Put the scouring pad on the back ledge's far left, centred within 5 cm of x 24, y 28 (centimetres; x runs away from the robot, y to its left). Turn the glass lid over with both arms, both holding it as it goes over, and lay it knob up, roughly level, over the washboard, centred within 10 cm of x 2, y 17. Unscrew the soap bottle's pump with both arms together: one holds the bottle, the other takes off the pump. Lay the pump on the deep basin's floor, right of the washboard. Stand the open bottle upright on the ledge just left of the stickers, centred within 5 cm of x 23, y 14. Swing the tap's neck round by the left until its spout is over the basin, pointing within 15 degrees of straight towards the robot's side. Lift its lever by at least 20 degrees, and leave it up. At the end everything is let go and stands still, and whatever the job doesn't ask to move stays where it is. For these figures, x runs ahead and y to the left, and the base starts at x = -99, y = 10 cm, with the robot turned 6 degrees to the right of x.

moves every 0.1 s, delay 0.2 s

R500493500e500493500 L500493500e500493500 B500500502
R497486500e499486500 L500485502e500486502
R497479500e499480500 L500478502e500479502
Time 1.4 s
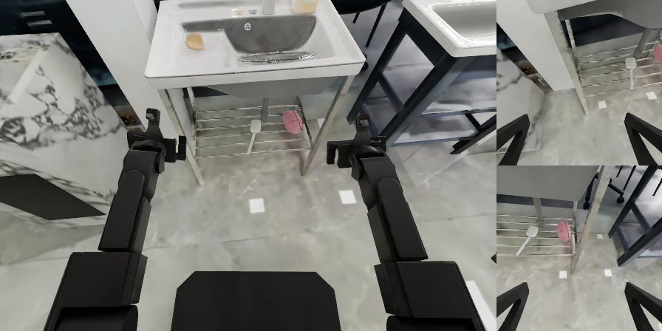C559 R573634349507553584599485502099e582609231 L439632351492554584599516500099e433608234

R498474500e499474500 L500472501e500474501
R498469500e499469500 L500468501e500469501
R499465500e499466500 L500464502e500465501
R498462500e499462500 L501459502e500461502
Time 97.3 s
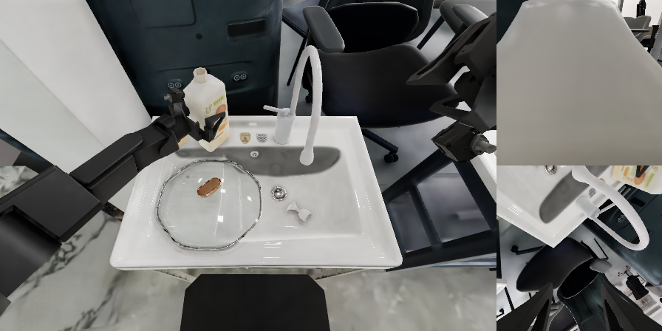C559 R560557315485580558425452546049e635497266 L473615367566508575575501434099e402583270

L487483469501497498500
L500485469499495498500
L523485469498493498500
L536484471498491499500
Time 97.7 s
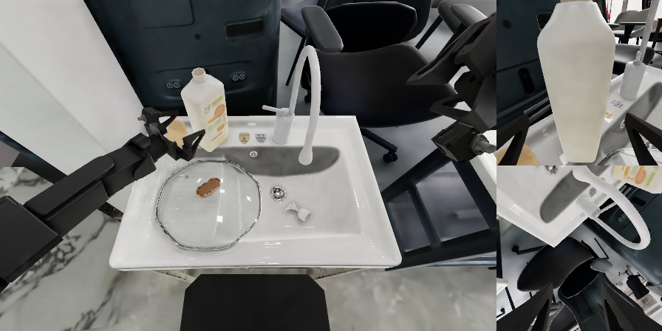C559 R559557315485580558425452546049e635497266 L461616352560512579580502440099e393582256

L552482478498490498460
L565483485497489496460e547543492
L570485493498490495460e558544501
L565491499497490495460
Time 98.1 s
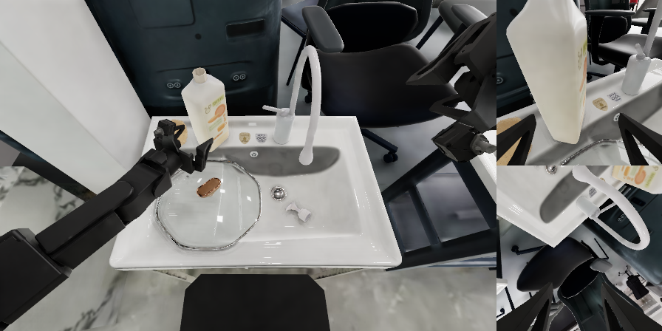C559 R559557315485580558425452546049e635497266 L470616346543520588589504455075e398588250

L557495508497491498460
L553497514498492498468
L544497524499494499488
L536501527499496500500
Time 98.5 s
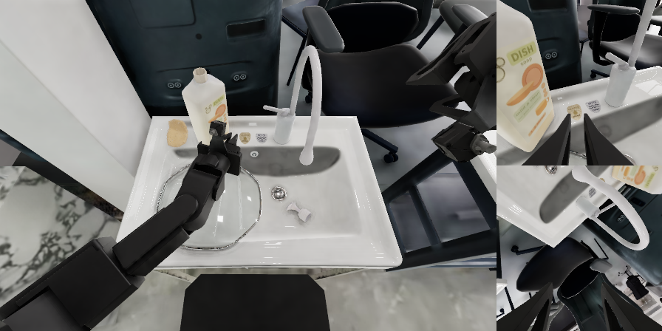C559 R559557315485580558425452546049e635497266 L493616345529524592595500470006e420602252

L523501528
L517501526
L511499520
L509497515
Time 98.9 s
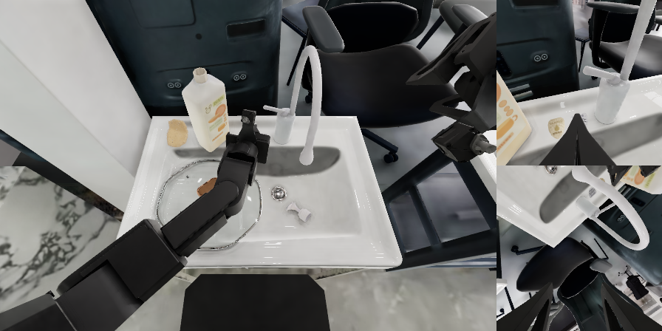C559 R559557315485580558425452546049e635497266 L505618355524526593597500475000e436605261

L507495509
L504495506e507500502
L503494504
L502494504
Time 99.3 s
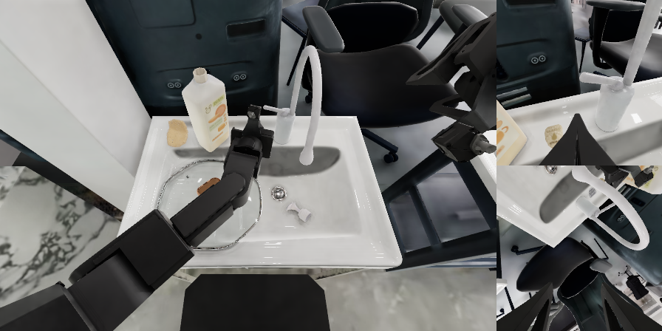C559 R559557315485580558425452546049e635497266 L508619357525526593597501474000e438605264

L501493504
L501494504
L501496502
L501497501
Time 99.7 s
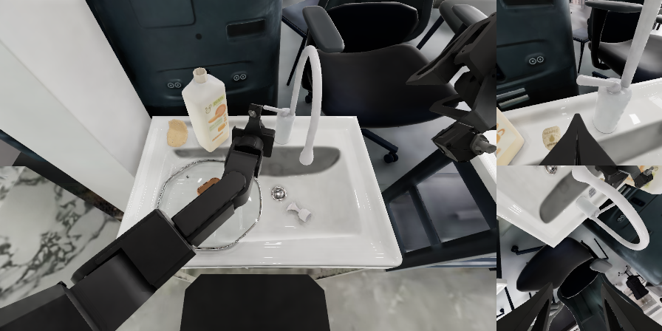C559 R559557315485580558425452546049e635497266 L508618358525526593597500474000e439605264

L500498501
L500498501
L500498501
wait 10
L505501512
L510503524499500500500
L508503520
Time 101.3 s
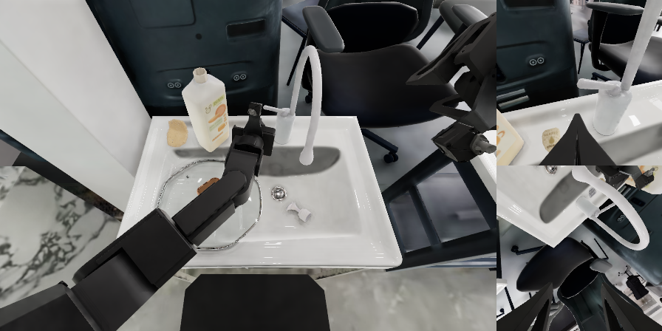C559 R559557315485580558425452546049e635497266 L509618359525525594597500474000e441604265

L505501514
L504503513
L505499511
L504489508
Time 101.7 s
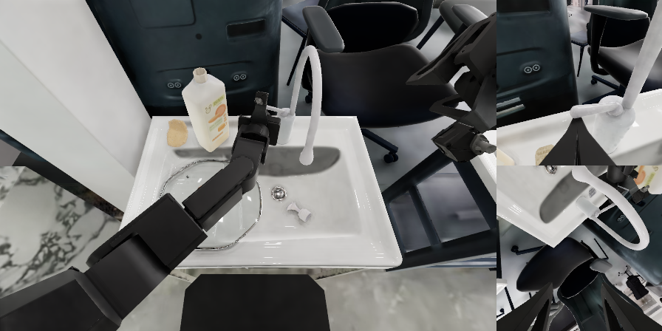C559 R559557315485580558425452546049e635497266 L512617366525526593597500474000e444602270

L504486504
L505484504
L508481504
L510480503
